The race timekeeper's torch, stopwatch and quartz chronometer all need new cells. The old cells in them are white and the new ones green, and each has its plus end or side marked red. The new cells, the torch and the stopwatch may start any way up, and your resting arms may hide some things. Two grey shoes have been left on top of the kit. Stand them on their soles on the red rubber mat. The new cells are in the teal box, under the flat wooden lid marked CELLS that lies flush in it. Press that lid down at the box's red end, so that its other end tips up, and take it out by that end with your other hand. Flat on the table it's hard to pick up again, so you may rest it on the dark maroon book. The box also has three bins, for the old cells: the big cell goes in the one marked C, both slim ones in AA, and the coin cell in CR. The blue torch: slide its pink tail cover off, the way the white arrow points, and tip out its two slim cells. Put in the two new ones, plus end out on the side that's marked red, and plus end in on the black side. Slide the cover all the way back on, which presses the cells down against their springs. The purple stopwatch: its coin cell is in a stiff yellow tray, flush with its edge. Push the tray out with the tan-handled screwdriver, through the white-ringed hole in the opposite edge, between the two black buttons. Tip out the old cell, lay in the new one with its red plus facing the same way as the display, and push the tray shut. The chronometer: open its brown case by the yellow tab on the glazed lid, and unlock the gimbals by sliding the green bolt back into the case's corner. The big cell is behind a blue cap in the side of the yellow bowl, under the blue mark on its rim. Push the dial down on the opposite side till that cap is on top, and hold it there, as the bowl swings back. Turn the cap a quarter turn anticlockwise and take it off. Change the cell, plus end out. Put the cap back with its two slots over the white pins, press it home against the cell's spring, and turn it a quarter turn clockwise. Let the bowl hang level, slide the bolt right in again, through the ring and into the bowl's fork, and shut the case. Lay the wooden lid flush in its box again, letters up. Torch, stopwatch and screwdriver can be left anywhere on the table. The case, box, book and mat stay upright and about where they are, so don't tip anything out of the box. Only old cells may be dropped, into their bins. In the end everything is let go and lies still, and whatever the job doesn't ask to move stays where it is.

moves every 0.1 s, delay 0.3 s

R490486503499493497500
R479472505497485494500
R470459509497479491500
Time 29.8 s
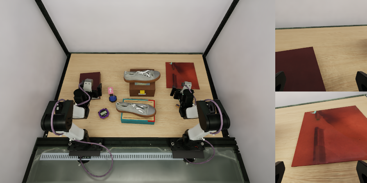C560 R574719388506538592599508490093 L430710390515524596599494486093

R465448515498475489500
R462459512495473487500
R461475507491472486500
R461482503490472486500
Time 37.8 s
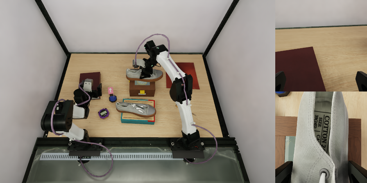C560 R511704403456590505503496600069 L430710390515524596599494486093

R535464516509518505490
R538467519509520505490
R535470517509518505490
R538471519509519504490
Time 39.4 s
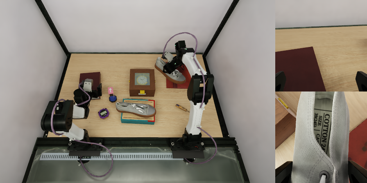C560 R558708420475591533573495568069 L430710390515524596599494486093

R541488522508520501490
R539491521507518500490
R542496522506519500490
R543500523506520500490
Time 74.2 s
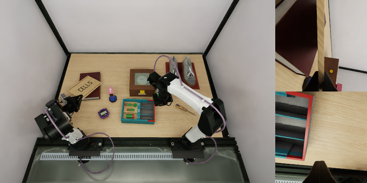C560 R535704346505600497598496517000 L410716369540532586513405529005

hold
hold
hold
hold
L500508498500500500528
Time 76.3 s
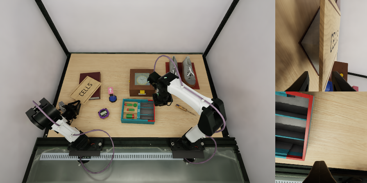C560 R535704346505600497598496517000 L402727361533533589514406530032

L517473488500506492500
L518487492500505491500
L514494495500504492500
L508493499502503495500
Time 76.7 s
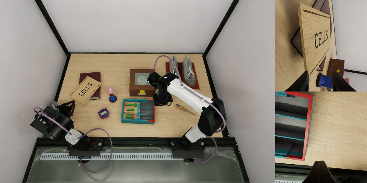C560 R535704346505600497598496517000 L400717356535533588518406529032

L505492501503502497500
L503491502503502497500
L502492502503502498500
L501493502
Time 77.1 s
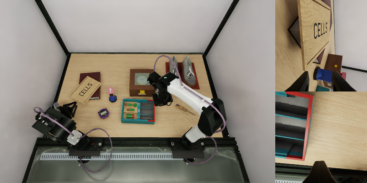C560 R535704346505600497598496517000 L403718355538534586513406531032

L501495501
L501498501
hold
hold
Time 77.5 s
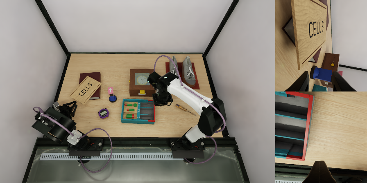C560 R535704346505600497598496517000 L403716355540531587511405528032

hold
R494497505507498499540 L505498502502506506538
R487495510515495499540 L512496504503512511538
R482493515522494498540 L518495506505518515524
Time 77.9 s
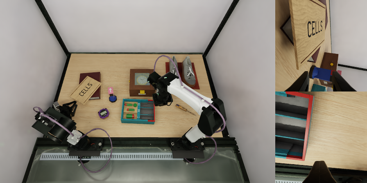C560 R535704346505600497598496517000 L403716355540530587511405528032

R479490518527492499530 L522497506505520516500
R480485523530493500525 L524499504504521516500
R480482526532494501512 L524500503504521516500
R480480528533495501500 L523500502504521517500
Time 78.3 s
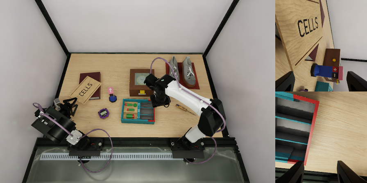C560 R530705347508599509597490524056 L406713358548531582527406520069

R479481528533495501500 L523503502503520518500
R478480529533494502500 L523504501502520519500
R478477529534494502500 L522504501502521519500
R477475530534494503500 L520503501503521520500
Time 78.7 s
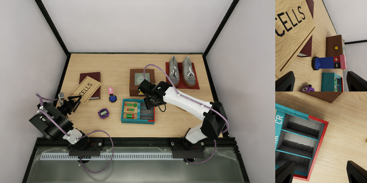C560 R524704351507594533594482530067 L413710360560533573543410505069

R476473529535493503500 L519504501503520520500
R475471529535493503500 L521506500502520519500
R475469529535492503500 L520506499501520519500
R474467529535492503500 L519504501502520520500
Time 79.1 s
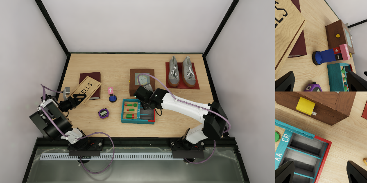C560 R519703355505583556591473532067 L420708363568539563558420487069

R473465528536492504500 L517504501502520520500
R473464527536492504500 L517505500502520520500
R472462526536492505500 L516506500501520521500
R471460526536493505500 L516506500501520521500
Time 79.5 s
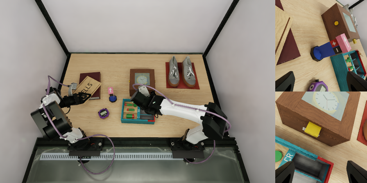C560 R513703361500566575586462534067 L427706365572547551566432468069

R470460525536493505500 L516507500501520521500
R470462524535493505500 L515507500502520521500
R471463522534493505500 L513507500502520521500
R471460521535493506500 L512506501502519521500
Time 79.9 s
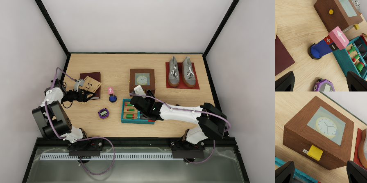C560 R506700366491544589582453531067 L433704367573557539568447450069

R472456520535492507500 L512506501502519522500
R474455518535492508500 L512506501502519522500
R476453517535492508500 L511506501502519522500
R484455512528494509500 L510506502502519522500
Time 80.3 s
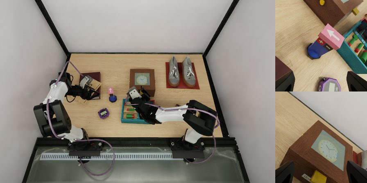C560 R498700371482521596577442527067 L439703368569567528563462433069

R491457506520495510500 L509506502503519523500
R495457501514497511500 L509506502503519523500
R497463500510498510500 L508506502503519523500
R498470501508498508500 L506506502503518522500
